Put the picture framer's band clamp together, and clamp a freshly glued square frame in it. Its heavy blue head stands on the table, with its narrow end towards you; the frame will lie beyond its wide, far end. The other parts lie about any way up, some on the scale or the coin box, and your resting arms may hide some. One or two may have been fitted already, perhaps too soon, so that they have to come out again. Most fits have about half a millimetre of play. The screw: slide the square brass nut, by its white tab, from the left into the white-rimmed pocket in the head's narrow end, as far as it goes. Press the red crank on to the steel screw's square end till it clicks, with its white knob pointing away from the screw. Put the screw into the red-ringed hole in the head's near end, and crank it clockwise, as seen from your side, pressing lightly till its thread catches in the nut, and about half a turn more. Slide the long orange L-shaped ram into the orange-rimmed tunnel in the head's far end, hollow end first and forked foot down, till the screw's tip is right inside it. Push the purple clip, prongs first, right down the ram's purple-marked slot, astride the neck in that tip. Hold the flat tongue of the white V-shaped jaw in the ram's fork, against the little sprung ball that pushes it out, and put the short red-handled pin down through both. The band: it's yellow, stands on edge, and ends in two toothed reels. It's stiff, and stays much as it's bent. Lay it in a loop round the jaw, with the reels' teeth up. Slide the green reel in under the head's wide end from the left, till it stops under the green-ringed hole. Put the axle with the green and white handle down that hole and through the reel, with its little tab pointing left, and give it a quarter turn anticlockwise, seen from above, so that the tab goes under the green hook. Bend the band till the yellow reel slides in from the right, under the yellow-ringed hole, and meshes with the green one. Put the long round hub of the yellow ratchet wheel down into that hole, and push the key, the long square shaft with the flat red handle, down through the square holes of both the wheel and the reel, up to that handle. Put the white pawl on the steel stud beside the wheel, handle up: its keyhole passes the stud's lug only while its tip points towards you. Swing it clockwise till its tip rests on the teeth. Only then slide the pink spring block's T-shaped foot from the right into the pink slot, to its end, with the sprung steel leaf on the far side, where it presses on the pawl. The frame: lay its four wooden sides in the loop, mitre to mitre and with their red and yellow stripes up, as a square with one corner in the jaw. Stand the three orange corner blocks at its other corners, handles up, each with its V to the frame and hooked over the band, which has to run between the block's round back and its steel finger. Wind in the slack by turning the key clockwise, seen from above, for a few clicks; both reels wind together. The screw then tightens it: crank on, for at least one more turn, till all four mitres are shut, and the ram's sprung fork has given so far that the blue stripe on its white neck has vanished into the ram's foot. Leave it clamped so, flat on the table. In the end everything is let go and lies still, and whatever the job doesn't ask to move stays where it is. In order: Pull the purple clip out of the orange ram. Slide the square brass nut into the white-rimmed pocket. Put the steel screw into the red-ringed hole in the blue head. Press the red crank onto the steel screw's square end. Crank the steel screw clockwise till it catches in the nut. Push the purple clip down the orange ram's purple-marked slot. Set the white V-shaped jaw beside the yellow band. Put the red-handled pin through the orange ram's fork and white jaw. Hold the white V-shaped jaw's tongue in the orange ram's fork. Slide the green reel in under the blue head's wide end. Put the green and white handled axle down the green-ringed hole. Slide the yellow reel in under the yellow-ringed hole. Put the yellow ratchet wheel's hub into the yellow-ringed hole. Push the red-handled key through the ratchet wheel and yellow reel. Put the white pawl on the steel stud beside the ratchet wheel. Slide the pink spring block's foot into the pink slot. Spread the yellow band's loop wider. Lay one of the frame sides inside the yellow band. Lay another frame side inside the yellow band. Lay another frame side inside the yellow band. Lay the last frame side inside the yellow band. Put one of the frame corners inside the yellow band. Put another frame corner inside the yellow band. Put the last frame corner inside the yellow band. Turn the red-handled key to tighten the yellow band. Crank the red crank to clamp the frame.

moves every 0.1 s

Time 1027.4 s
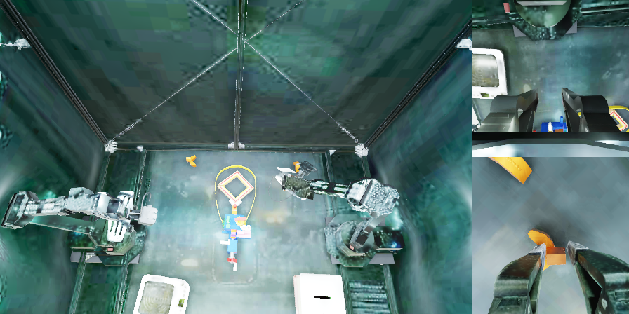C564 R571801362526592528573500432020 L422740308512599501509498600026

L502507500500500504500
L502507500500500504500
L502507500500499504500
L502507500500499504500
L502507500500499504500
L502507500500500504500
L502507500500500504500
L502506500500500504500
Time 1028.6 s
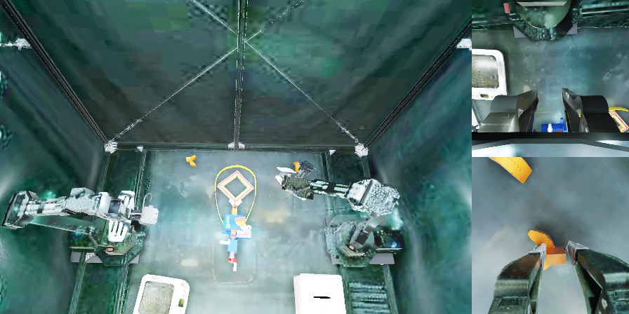C564 R571801362526592528573500432020 L422740308511599501509498600026

L501505500500500503500
L501505500500500503500
L501505500500500503500
L501505500500500503500
L501505500501500503500
L501505500501500503500
L501505500500500503500
R500489500 L501505500500500503500
R500477500 L501505500500500503500
R494473502498495501490 L501505500500500503500
R487476503496491501490 L501505500500500503500
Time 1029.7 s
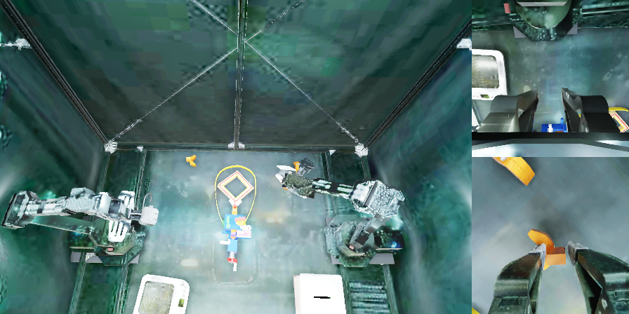C564 R570796362527593527576497435020 L422740308511599501509498600026

R482483505494486501490 L501505500500500503500
R479487505493483501490 L501505500501500503500
R477490506492482502490 L501505500501500503500
R477494507492482502490 L501505500500500503500
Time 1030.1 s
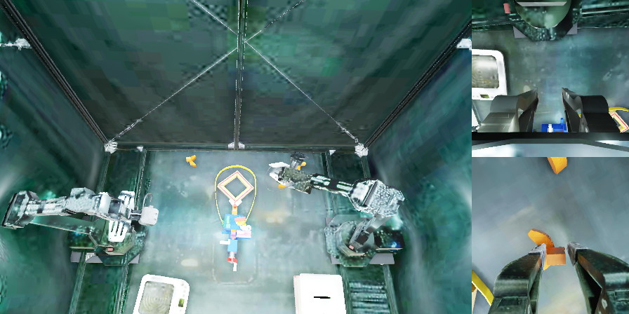C564 R563792364520595523588492454020 L422740308511599501509498600026

R477496507492481502490 L501505500500500503500
R476497507493481502490 L501505500500500503500
R476497507494481502490 L501505500500500503500
R476496508494481502490 L501505500500500503500
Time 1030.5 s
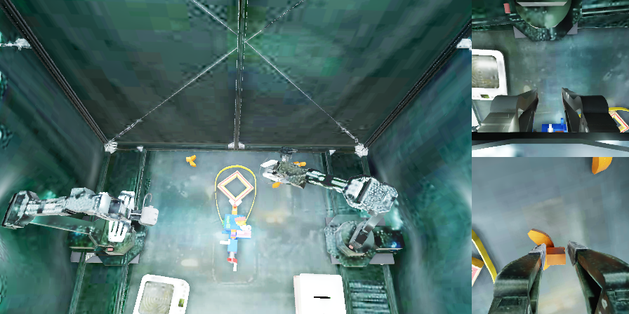C564 R555791367514597519597490479020 L422740308511599501509498600026

R476495508495481503490 L501505500500500503500
R477496508495480504490 L501505501501500503500
R477496509496480504490 L501505501501500503500
R476495509496481505490 L501505500500500503500
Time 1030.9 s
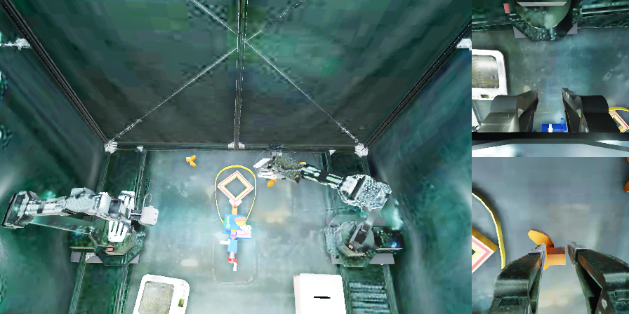C564 R548790370507599515600492505020 L422740308511599501509498600026

R475495510497480505490 L501505500500500503500
R475494510497480505490 L501505500500500503500
R475494510498480505490 L501505500500500503500
R476494510498481506490 L501505500500500503500
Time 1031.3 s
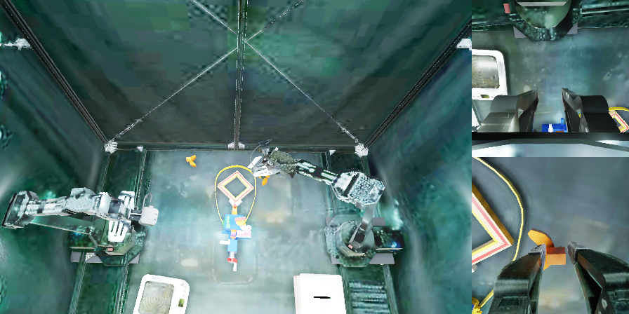C564 R540790373500599512595496532020 L422740308511599501509498600026

R476494510499480506490 L501505501501499503500
R477494511499480506490 L501505501501499503500
R477494511500480506490 L501505500500500503500
R476493511500481507490 L501505500500500503500
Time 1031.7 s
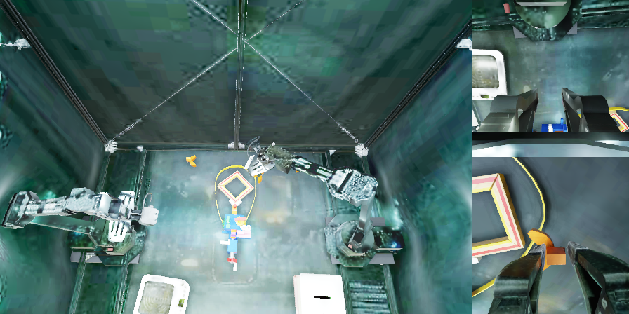C564 R534789376493599510585501553020 L422740308511599501509498600026

R476493511501481507490 L501505500500500503500
R476492512502480508490 L501505500500500503500
R476492512502480508490 L501505500500500503500
R477492512502481508490 L501505500500500503500
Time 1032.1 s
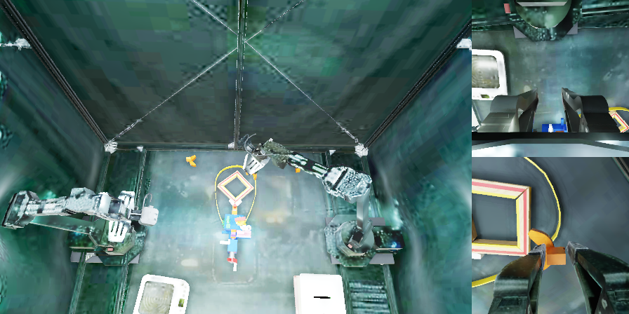C564 R527789379485599507568505573020 L422740308511599500509499600026

R477492512503481508490 L501505501501500503500
R477491513504481508490 L501505501501500503500
R477491512504481508490 L501504500
R477491512504481509490 L501503500
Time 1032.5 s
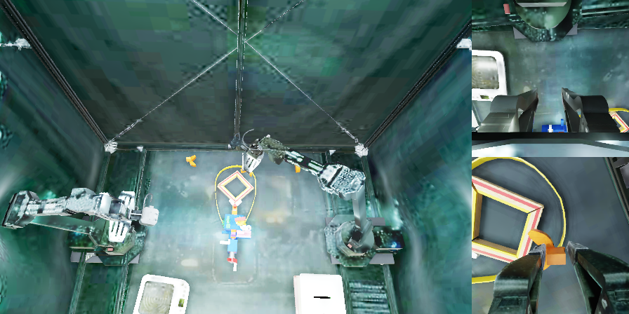C564 R520788383477597506547506588020 L422741308510599501509498600026

R477492513505481509490 L501503500
R477492513505482509490 L501503500
R478495513506483509490 L501503500
R480496511506484509490 L501503500
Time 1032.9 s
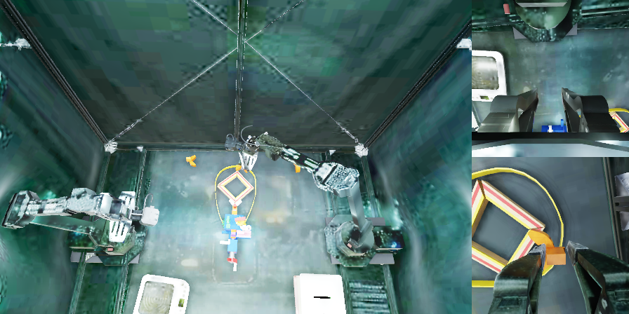C564 R513789387468595504520503598020 L423741308509600501509498600026

R485496509504489507490 L501502500
R490497506503495505490
R492498504502498504490
R493499503502499504490
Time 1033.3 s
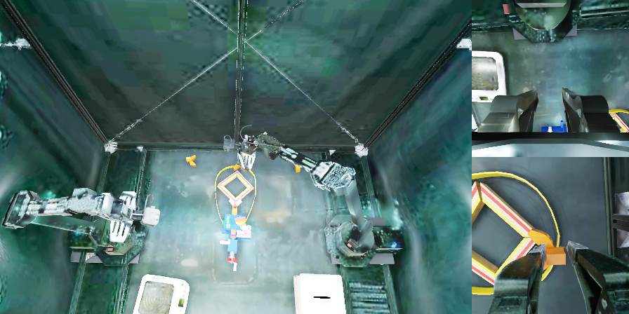C564 R511791389465594504512500599020 L423741308509600501509498600026

R494500502501499504490
R495500502501499503490
R496502502
R497501501501499503490
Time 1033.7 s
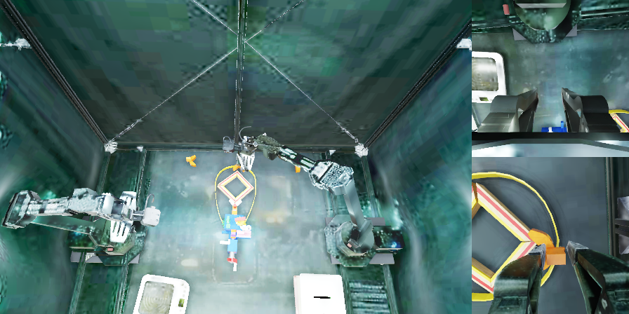C564 R510794389464593504510500599020 L423742308508600501510498600026

R496497501501500503490
R498495501
R498495500
R498494500
R498494500
R498494500
R498494500
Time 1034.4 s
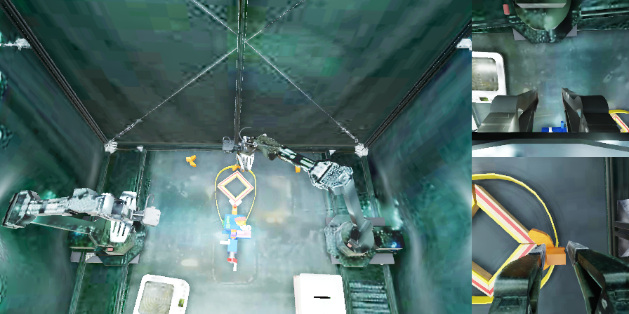C564 R509794389463593504510499600020 L423742308508600501510498600026

R499495500
R499494500
R499494501
R499494502
R499494502
R499494500
R499494500
R499494501
R499494501
R499494501
R499494501
R499494501
R499494501
R499494501
R499494501
R499494501
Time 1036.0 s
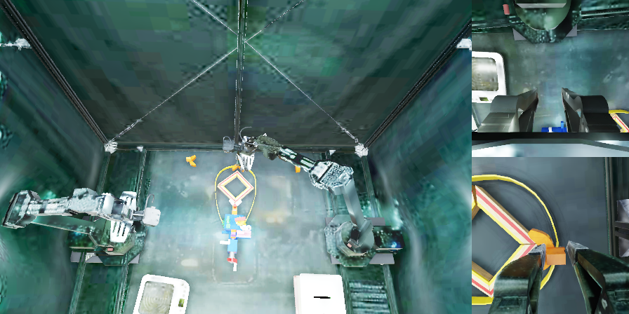C564 R509794389462593504510500599020 L423742308508600501509498600026

R499496500
R499497500
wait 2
R500501500
R500503500
R501504501
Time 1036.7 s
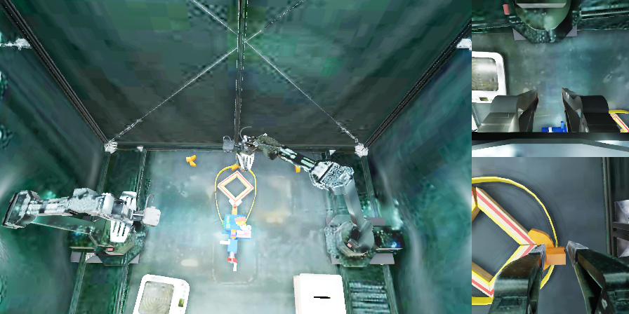C564 R509793390462592505511499599020 L423742308508600501509498600026

R502506501
R502505501
R502505500
R501504499
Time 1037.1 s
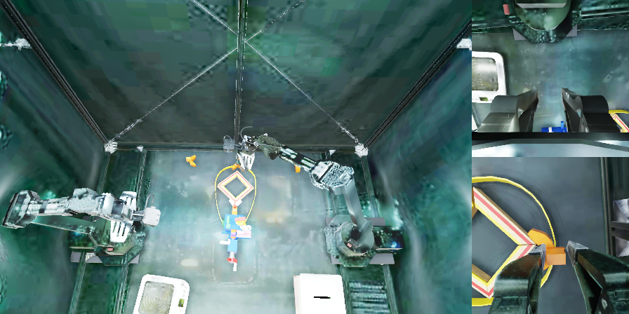C564 R509794390461592505511499599020 L423742308508600501509498600026

R501505499
R501504499
R501504499
R501504499
R501504499
R501504499
R501504499
R500504499
R500503500
R500503499
R500503499
R500503499
R500503499
R500503499
R500503499
R500503499
R500503499
R500502499
R500502499
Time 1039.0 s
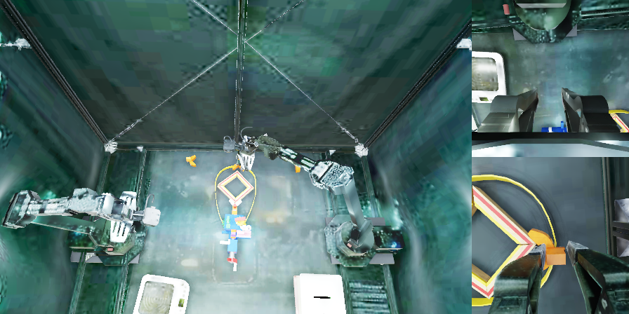C564 R509794390462592505511499599020 L423742308508600501509498600026

R500504499
R500507500
R500507500
R500507500
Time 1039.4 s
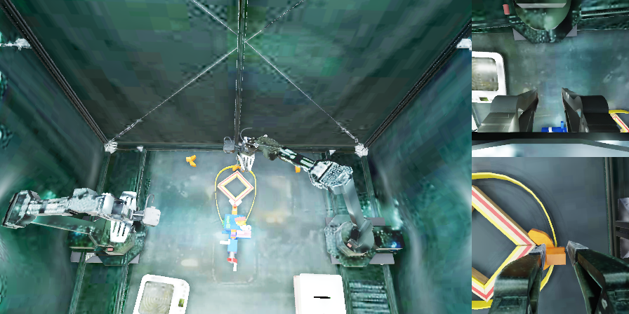C564 R510796390462592505511499599020 L423742308508600501509498600026

R500507500
R500508500
R500508500
R500507501
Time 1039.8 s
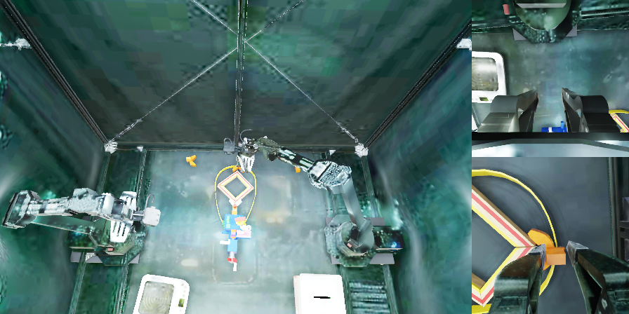C564 R510799390462592505511499599020 L423742308508600501509498600026

R500507500
R500508500
R499504500
R500503500
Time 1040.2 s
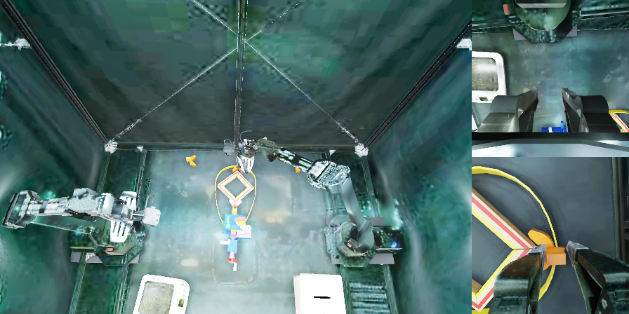C564 R510801390462592505511499599020 L423742308508600501509498600026

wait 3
R499500497
R497500494
R497499495
R496499492
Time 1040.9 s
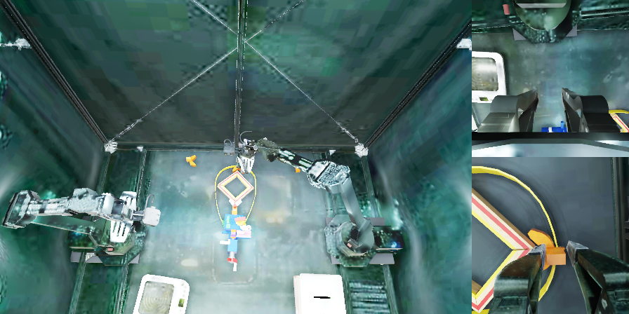C564 R510801390462592505511499599020 L423742308508600501509498600026

R495498490500499499490
R494499489
R494498490
R495498490
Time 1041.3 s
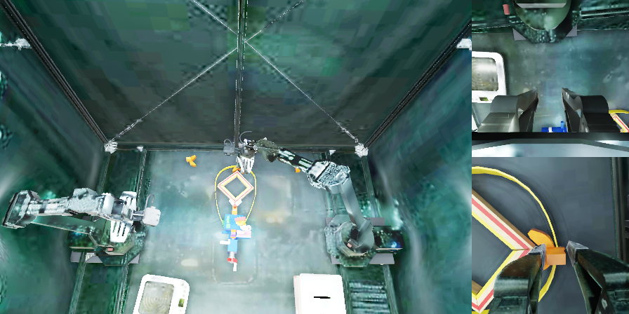C564 R510801390462592505512499599020 L423742308508600501509498600026

R495499490
R494499490
R494499490
R494499490
R494499490
R495499490
R495499490
R494499490
R494499490
R495499490
R494499490
R494499490500497500514
R495499490500497500508
R494499490500498500506
R496498493
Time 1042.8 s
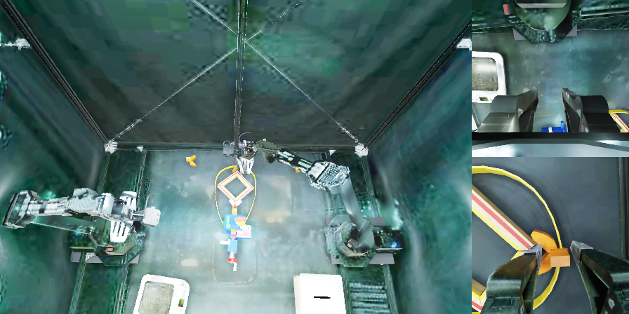C564 R509802389462592505511499599028 L423742308508600501509498600026

R496497495
R496497495
R496496495
R496496495
R496496495
R496496495
R496496495
R496496496
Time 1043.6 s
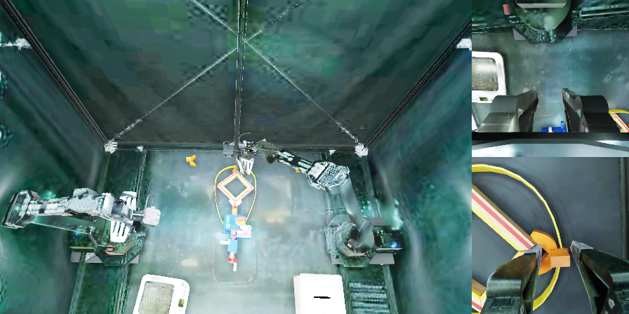C564 R509802388462593505511499599028 L423742308508600501509498600026

R497496496
R498496498
R499496499
R499496500
R499496500
R499496500
R499496500
R499496500
R499496500
R499497500
R499497500
R499498501
R499498501
R499497501
R499497501
R499498501
R499498501
R499498501
R499498501
R499498501
R499486501
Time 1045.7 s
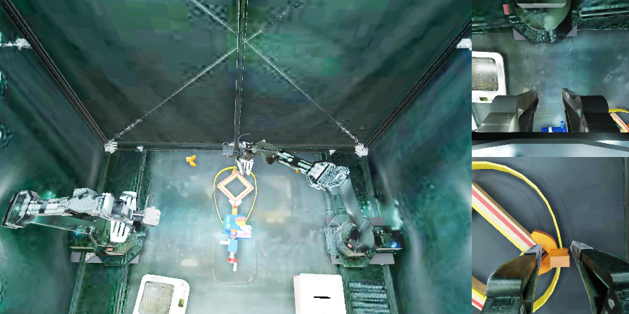C564 R509801387462593504510500599028 L423742308508600501509498600026

R499474501
R507465500499503500500
R515462500497506500500
R531463499494512499500
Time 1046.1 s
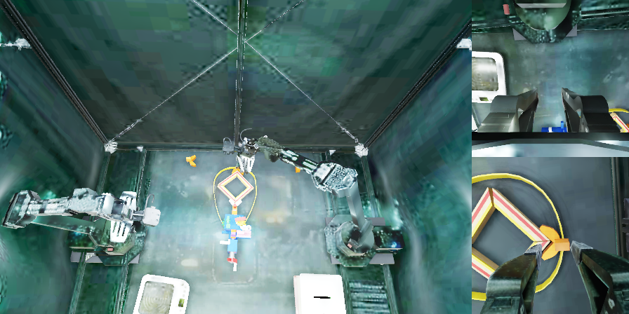C564 R510789385462592503514502599028 L423742308508600501509498600026

R545466499492517498500
R551474503491520498500
R549481504491519498500
R539489503493515498500
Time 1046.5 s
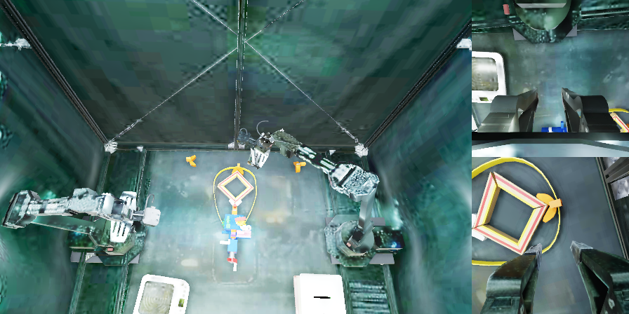C564 R523779384463593502532510594028 L423742308508600501509498600026

R538492502493515497505
R540493500492516497505
R534496502493513498500
R537498503492515498500
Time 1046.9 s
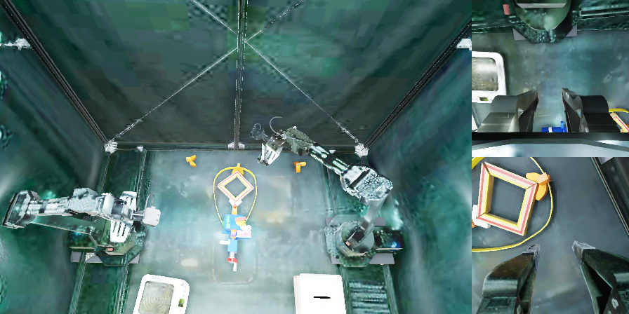C564 R535773383465594501549518585032 L423742308508600501509498600026

R540498502491518497500
R531500502493514498500
R532501502493514498500
R535502500491517498500
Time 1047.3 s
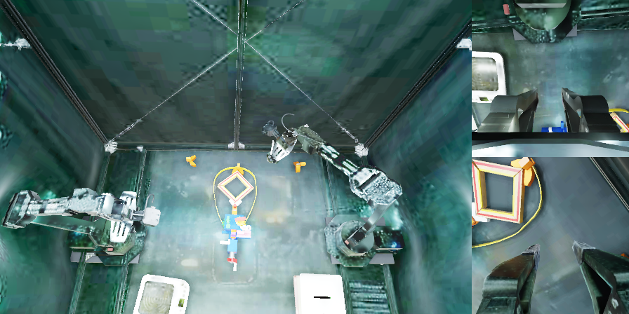C564 R545771382466594499563523574032 L423742308508600501509498600026

R541501500489520497500
R543501501489521498500
R540503500489521498500
R538504498488521498500
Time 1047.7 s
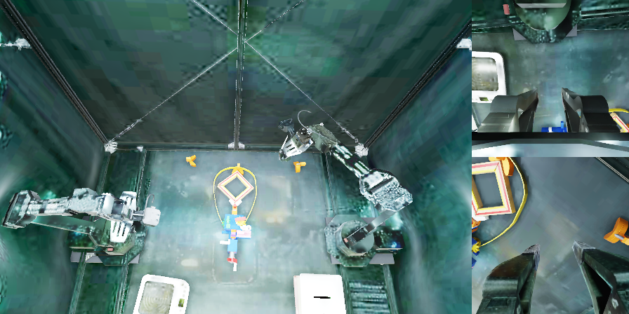C564 R558768382466594497579530553032 L423742308508600501509498600026

R536505497488521498500
R535506498488521498500
R533507498488521499505
R531508498488521499505
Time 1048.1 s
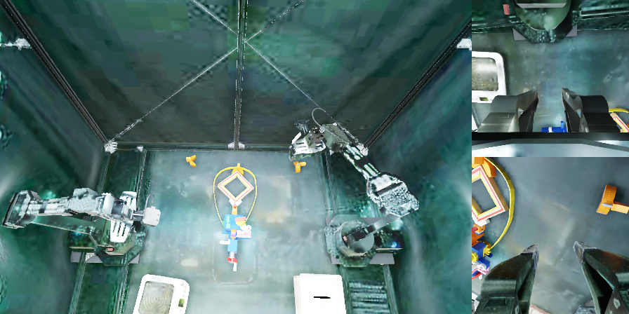C564 R568767380465594494590535527036 L423742308508600501509498600026

R530508498488521499500
R529509498488521499500
R527509499488520499500
R526510499487520500500
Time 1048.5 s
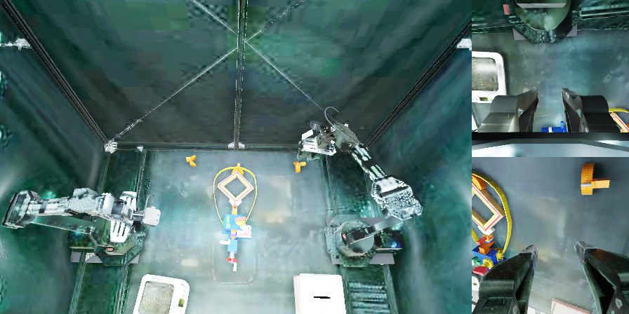C564 R576767380464593492593537504037 L423742308508600501509498600026

R524510499487521500500
R523510499487521500500
R521511500488520500500
R520512501487520501500
